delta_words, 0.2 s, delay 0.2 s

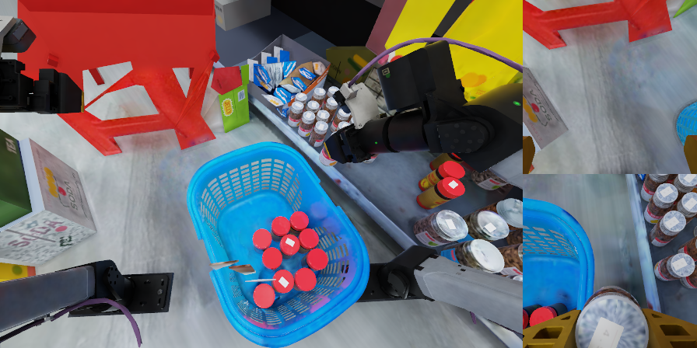R 171 354 280, -31 80 51, 85 0 52, 34. L -355 259 275, -2 88 47, 100 1 3, 93. Camera 694, 2 87 49, 100 -2 0

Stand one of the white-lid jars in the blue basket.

R left 113 down 28 near 29 tipaway 2 ccw 22 tipleft 1 close 34
